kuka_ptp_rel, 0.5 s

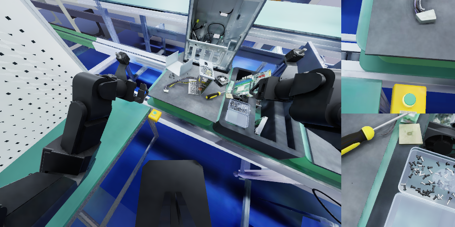R joints -27 59 36 -136 -33 -63 89, 472 -318 204, 61 -9 -79, -14 -99 1, 50. L joints 18 -26 -19 129 27 15 -89, 507 166 185, 66 -26 -71, -37 -93 0, 99. Torso joints 35. Base. Camera 218 24 476, 51 -1 -86, 0 -100 0

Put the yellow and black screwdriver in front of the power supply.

R: GRIP(49.8)
SET_base({forward 23.6, left -8.1, turn_left 1.34})
